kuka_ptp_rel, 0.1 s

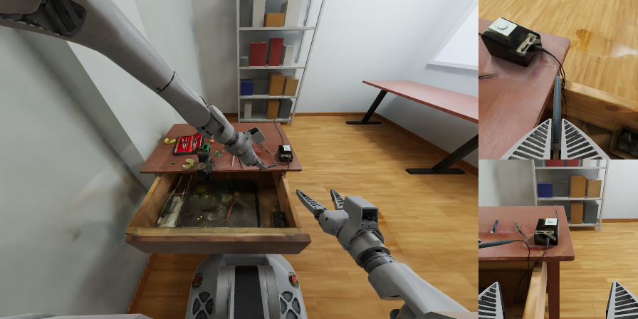R joints -127 3 8 -163 5 -17 5, 346 -261 79, 93 -1 -36, -1 -100 0, 119. L joints -81 12 155 -111 -115 -5 -11, 500 -90 63, 20 -59 -78, -95 -32 0, 8. Base. Camera 54 24 513, 74 0 -67, 0 -100 -1

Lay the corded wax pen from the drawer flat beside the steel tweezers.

L: PTP_REL {A1 2.79, A2 0.20, A3 -1.16, A4 6.77, A5 4.23, A6 1.39, A7 -5.72}
L: GRIP(0.0)
